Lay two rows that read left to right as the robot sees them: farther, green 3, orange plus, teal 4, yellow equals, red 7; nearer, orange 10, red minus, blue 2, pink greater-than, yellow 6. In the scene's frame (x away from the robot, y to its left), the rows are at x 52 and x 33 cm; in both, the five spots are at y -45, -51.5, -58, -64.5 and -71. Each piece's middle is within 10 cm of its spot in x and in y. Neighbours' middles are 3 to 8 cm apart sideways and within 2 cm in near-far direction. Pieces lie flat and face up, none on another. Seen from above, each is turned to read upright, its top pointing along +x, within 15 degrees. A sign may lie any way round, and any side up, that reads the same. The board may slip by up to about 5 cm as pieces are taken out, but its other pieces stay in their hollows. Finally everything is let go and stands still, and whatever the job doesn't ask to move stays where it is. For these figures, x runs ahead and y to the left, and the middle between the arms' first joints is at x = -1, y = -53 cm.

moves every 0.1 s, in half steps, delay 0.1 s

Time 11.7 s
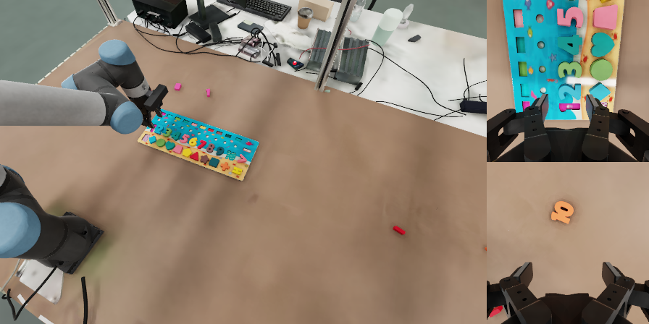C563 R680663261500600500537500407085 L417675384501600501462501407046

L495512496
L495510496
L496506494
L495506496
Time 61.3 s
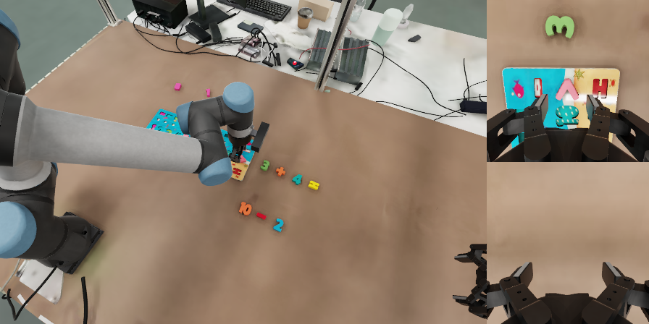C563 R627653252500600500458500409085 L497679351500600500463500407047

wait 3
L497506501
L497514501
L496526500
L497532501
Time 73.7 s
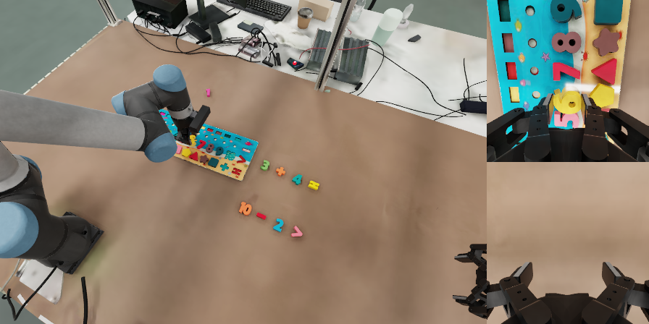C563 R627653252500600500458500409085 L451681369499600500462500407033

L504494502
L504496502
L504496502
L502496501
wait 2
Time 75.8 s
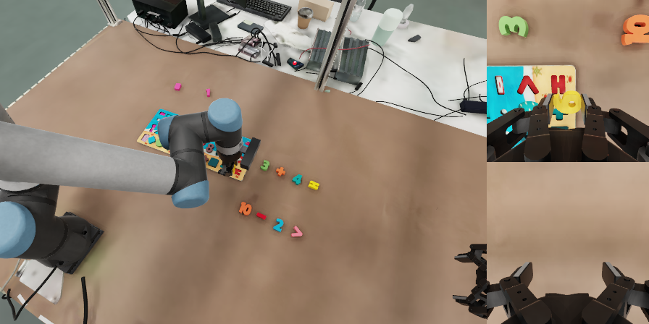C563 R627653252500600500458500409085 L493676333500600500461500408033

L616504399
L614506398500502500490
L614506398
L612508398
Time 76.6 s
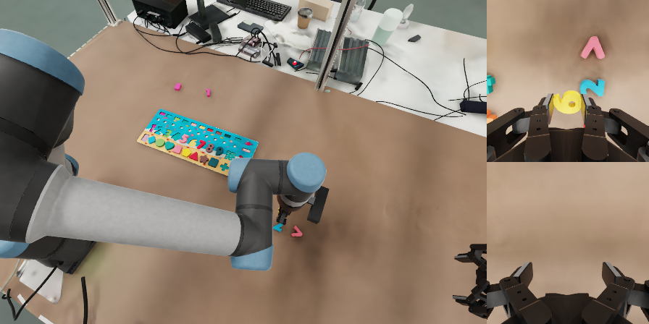C563 R627653252500600500458500409085 L534676297501600500459500409033

L609516400
L592526415
L575530430502502501490
L544538458
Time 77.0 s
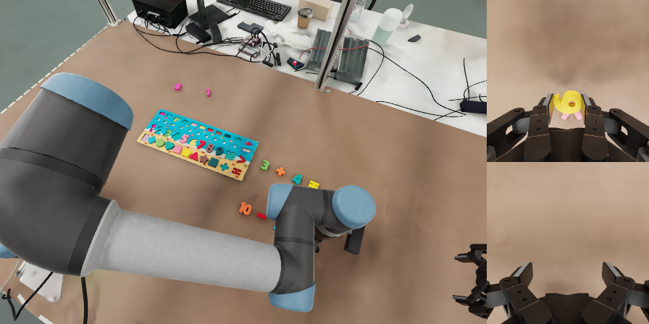C563 R627653252500600500458500409085 L553677281500600500458500409033

L525538476
L506538492
L502536494
L499530497
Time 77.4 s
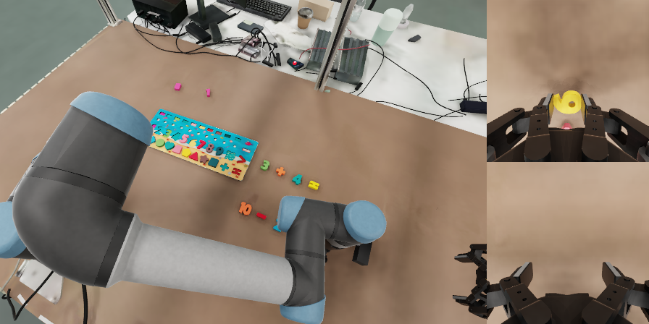C563 R627653252500600500458500409085 L558683277501600500458500409033

L498526499
L496518498
L496514498
L496512498499500502517
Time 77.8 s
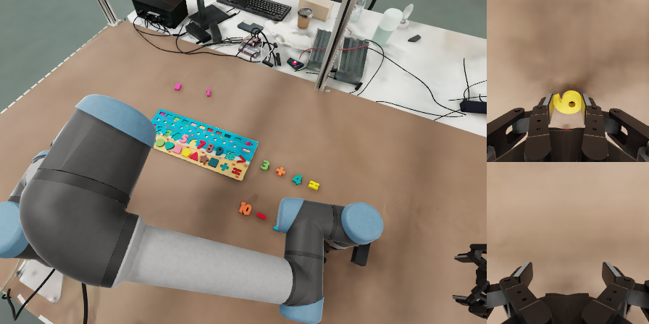C563 R627653252500600500458500409085 L558685277501600500458500409033

L496512498499500502517
L496510498499500502517
L497510501501500503512
L497508501
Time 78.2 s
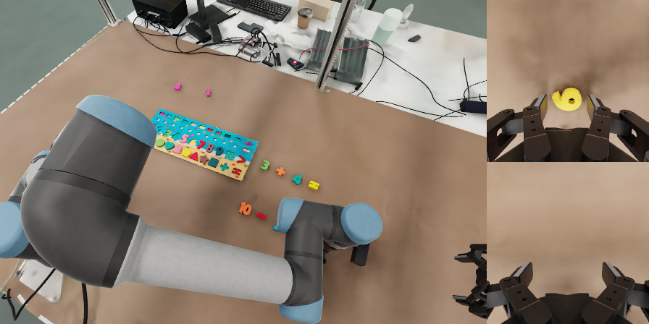C563 R627653252500600500458500409085 L558686277500600500458500409049

L498504499
hold
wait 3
L500488500
L500476500
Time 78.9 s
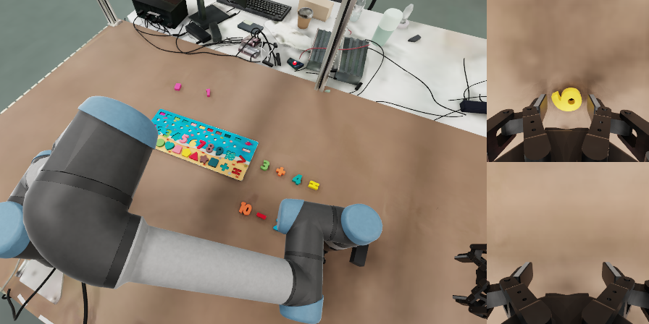C563 R627653252500600500458500409085 L558686277499600500458500409050

L496454505
L494438508
L471438529
L449450550
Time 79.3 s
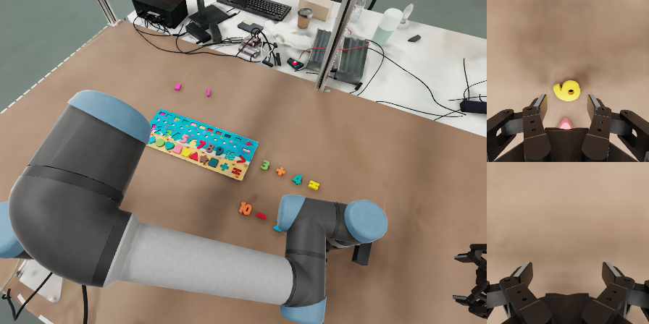C563 R627653252500600500458500409085 L556680277499600500458500409050

L414470581
L399480596
L382490611499498497500
L381490613
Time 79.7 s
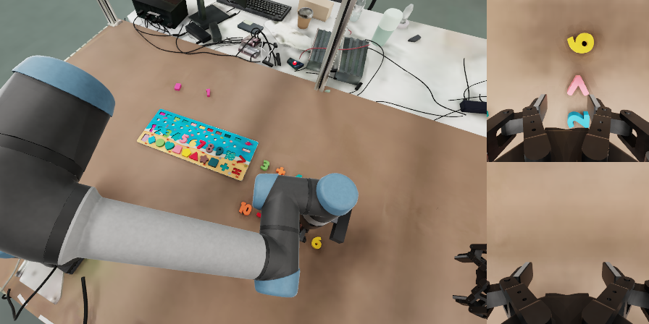C563 R627653252500600500458500409085 L541676291499600500458500409050

L378492614
L379492612501498498500
L379492612
L378494614
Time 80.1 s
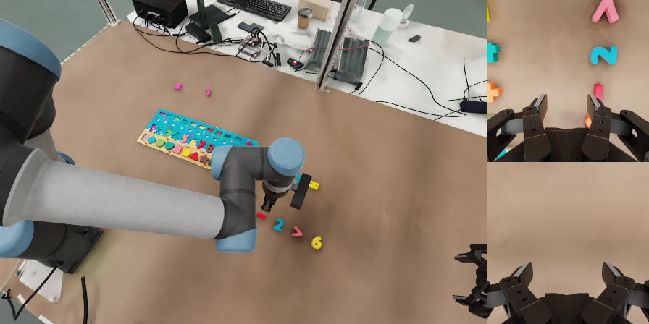C563 R627653252500600500458500409085 L519675311499600500459500409050

L378494614500498500500
L378494614
L378494614
L377494613499498497500
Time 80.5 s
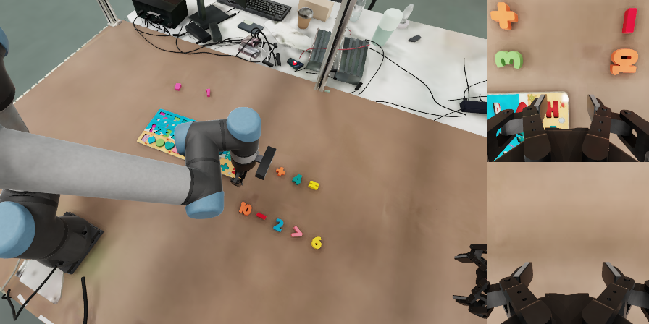C563 R627653252500600500458500409085 L497675331499600500460500408050

L377494613
L377494613
L383496609501498498500
L387498604
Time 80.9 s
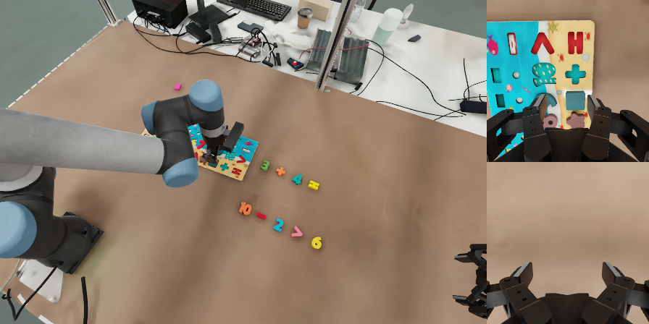C563 R627653252500600500458500409085 L475675351500600499461499408050

L411504582
L430508564
L462514534
L479518519
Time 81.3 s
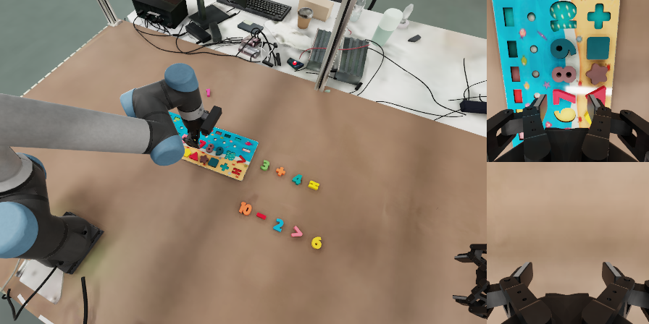C563 R627653252500600500458500409085 L460676365500600500462500408050

L494516504
L497514503
L497508501
L497504503
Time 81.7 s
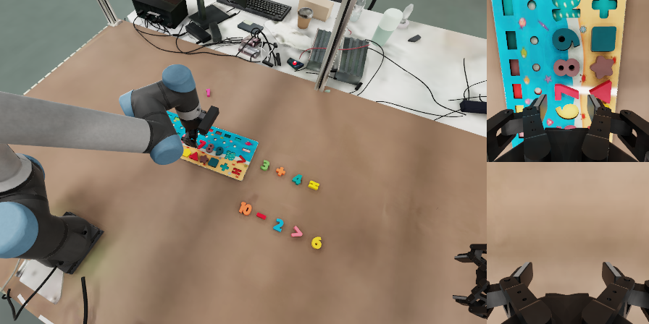C563 R627653252500600500458500409085 L458679366500600500462500408050

hold
hold
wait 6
L500506500500498500492
L500514500500498500492
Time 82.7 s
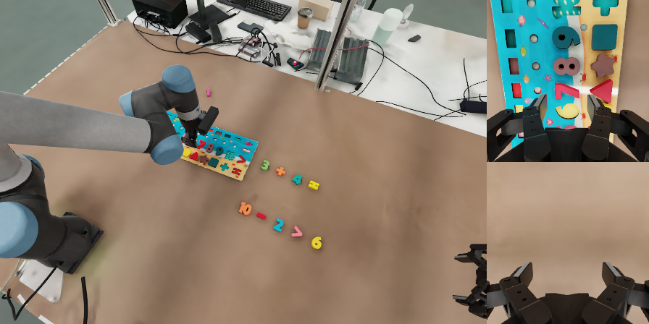C563 R627653252500600500458500409085 L458679366500600500462500408049

L500526500500500500492
L498534499
L498534499
L498530499
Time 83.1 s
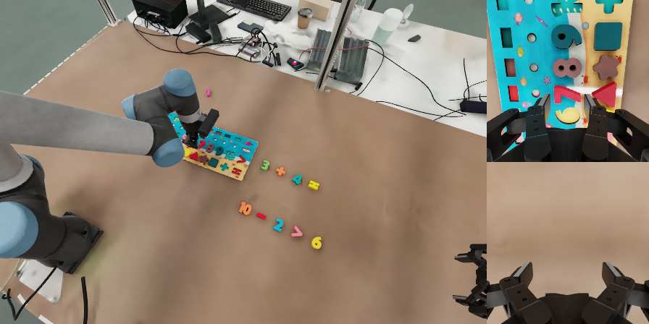C563 R627653252500600500458500409085 L458683366501600500462500408042

L500520500
L498514499
L498508499
L498506499
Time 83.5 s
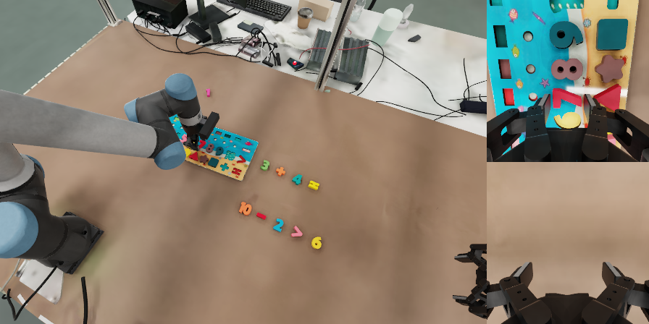C563 R627653252500600500458500409085 L458686366501600500462500408042

L500504500499498502460
L500502500499498502460
L500500500500500500460
L500498500500500500469
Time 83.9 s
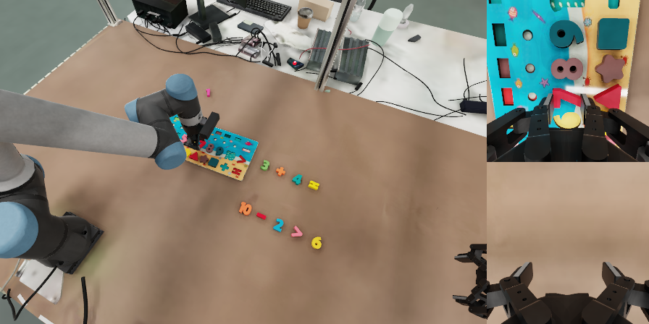C563 R627653252500600500458500409085 L458686366500600500462500407032

L500494500500500500469
L500488500500500500469
L500476500
L502466501
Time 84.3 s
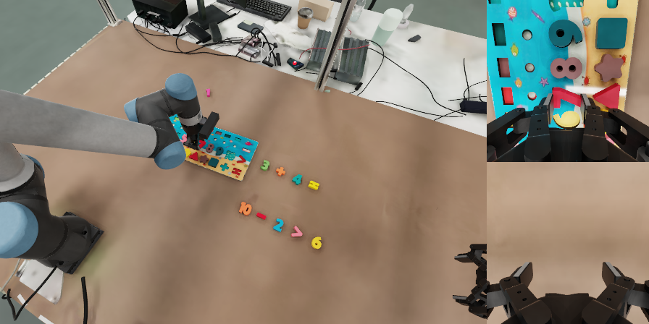C563 R627653252500600500458500409085 L458686366500600500462500407032

L502466501
L504470502
L504480502
L504488502
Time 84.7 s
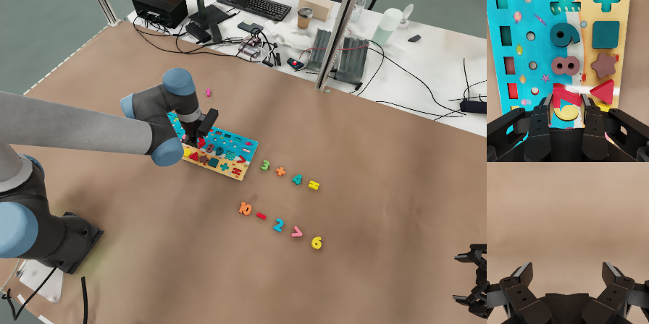C563 R627653252500600500458500409085 L457681366500600500462500408032

L504494502
L504494502
L502494501
L504494502
L502496501
hold
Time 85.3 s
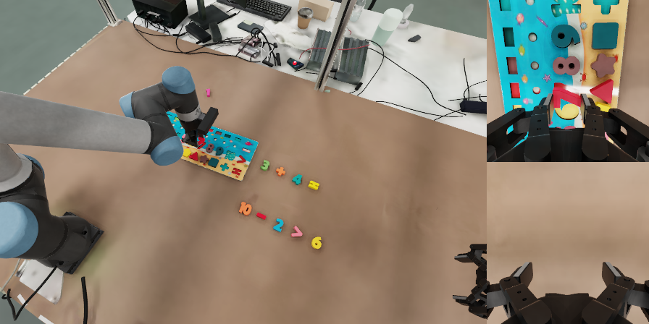C563 R627653252500600500458500409085 L458680366500600500462500408032

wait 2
L505496498
L510494496
L539488484
L563486474
L602486458
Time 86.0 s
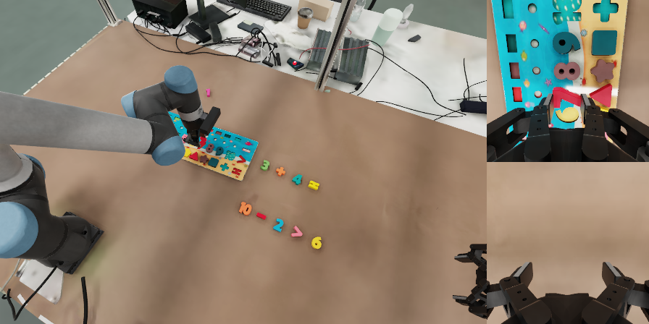C563 R627653252500600500458500409085 L461679365500600500462500407032

L621492449
L640498441499502502490
L640502440
L642504440499504502490
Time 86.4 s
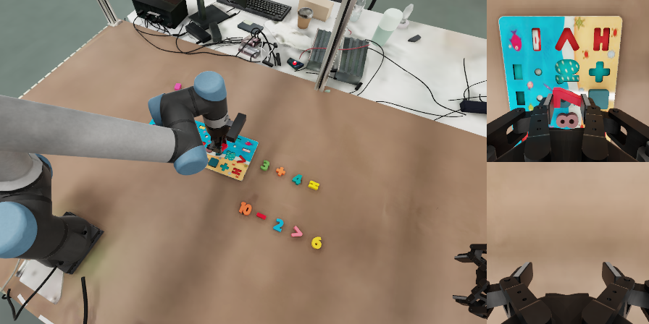C563 R627653252500600500458500409085 L483676356500600500462500408032

L640504440
L640506440
L640506440
L642506440500502500490
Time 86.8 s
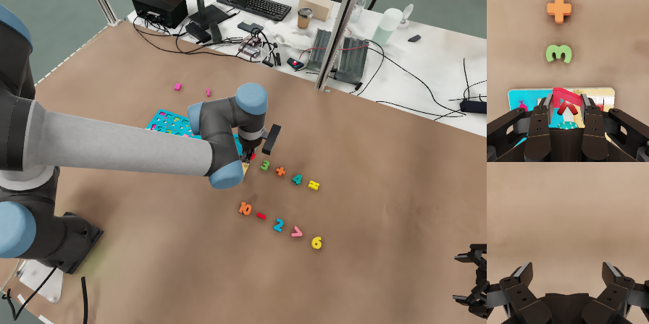C563 R627653252500600500458500409085 L508676346500600500461500408032

L642506440
L641508438
L641508438499502502490
L641508438
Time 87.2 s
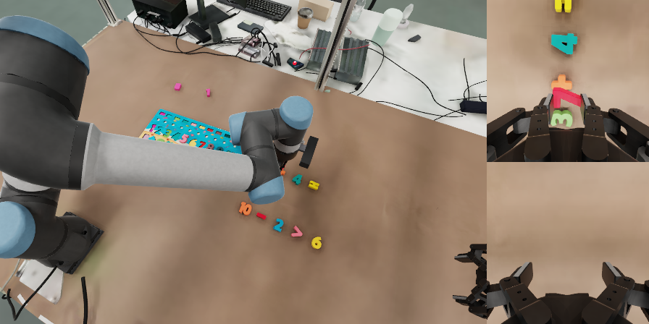C563 R627653252500600500458500409085 L534676335501600500460500408032

L640508440501504503490
L636514440
L636518440
L615526448
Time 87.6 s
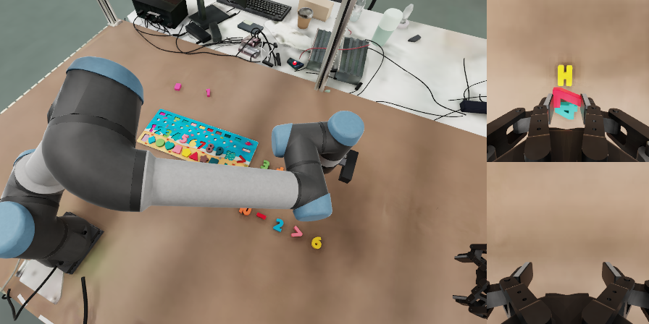C563 R627653252500600500458500409085 L559676325500600500458500409032

L594532457
L553538472
L531540483
L508540492
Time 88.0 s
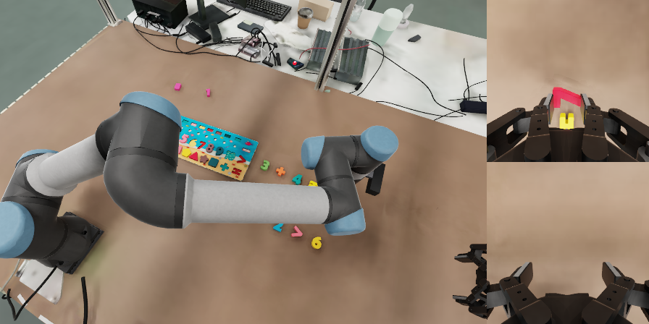C563 R627653252500600500458500409085 L575680319500600500458500409032

L504538495
L500530496
L500526496
L498518495
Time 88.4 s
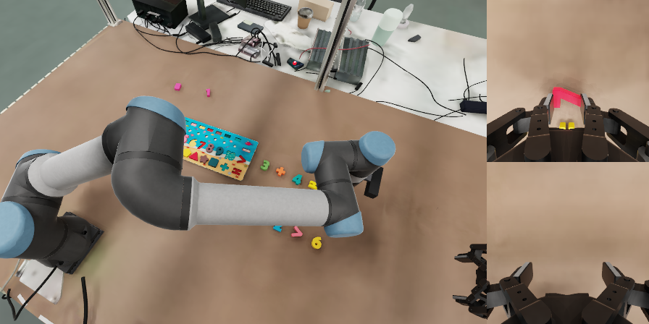C563 R627653252500600500458500409085 L575684319500600500458500409032

L498516495
L498514495500502500517
L499512497500502500517
L499510497500502500517
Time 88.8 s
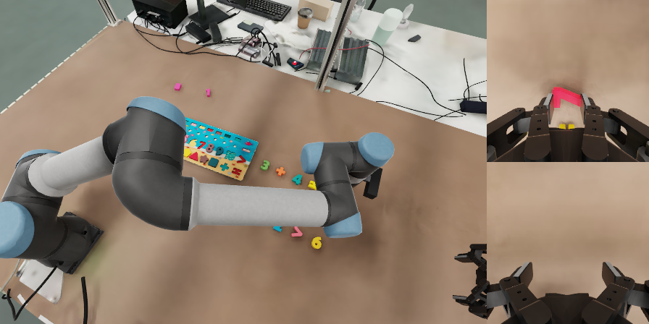C563 R627653252500600500458500409085 L575686318500600500458500409034

L501504498499500502512
L499504497
hold
hold
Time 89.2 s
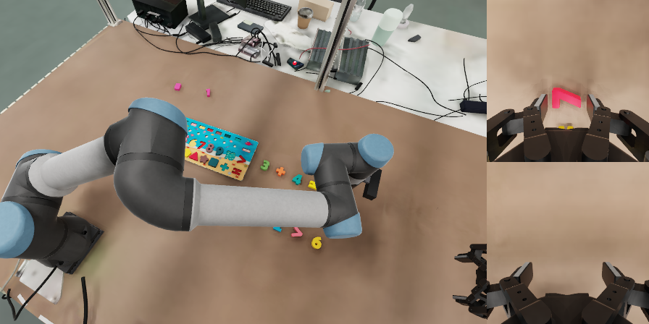C563 R627653252500600500458500409085 L575687318500600500458500409048

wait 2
L502494501
L502490501
L500472500
L500456500
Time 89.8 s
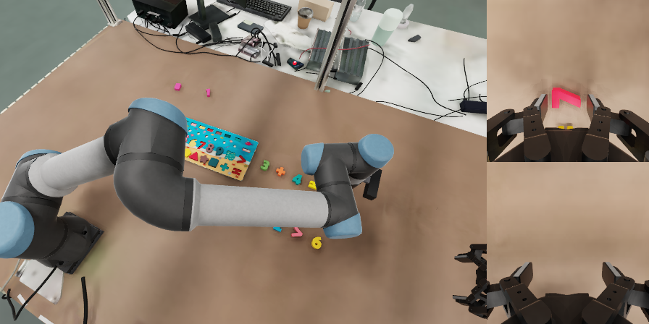C563 R627653252500600500458500409085 L575686318499600500458500409048

L494426500501500498537
L489410500501500498537
L466396499501500498536
L447396497500500500525
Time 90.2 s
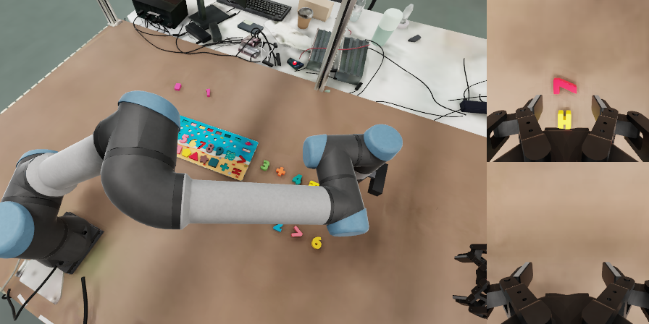C563 R627653252500600500458500409085 L574675318500600500458500409066

L422394495500500500513
L413394496
L404394497
L404394497
